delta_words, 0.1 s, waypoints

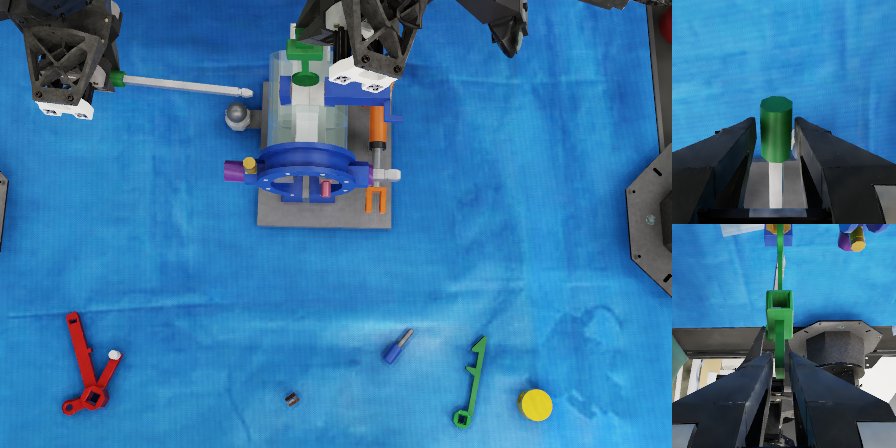R -8 521 281, -52 85 0, -1 0 -100, 4. L -226 655 299, 2 100 -3, 10 3 99, 15. Camera 809, 2 98 21, 100 -2 0

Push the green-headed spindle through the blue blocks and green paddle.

R right 0 tipaway 0 close 4 L right 6 up 6 near 8 ccw 4 tipright 1 close 15
